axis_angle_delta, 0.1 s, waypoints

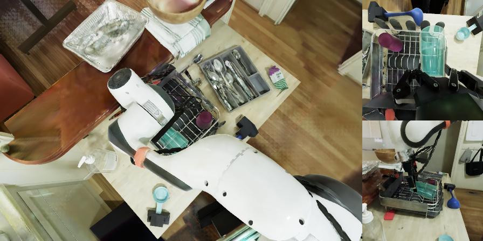R 617 208 176, -26 -10 -96, -33 95 -1, 70. Camera 442 217 915, 23 -13 -97, -49 -87 0

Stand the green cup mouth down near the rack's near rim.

position: -1.0 -0.7 4.5; rotation: -0.06 -0.88 -0.48 16.0; gripper: 3.0
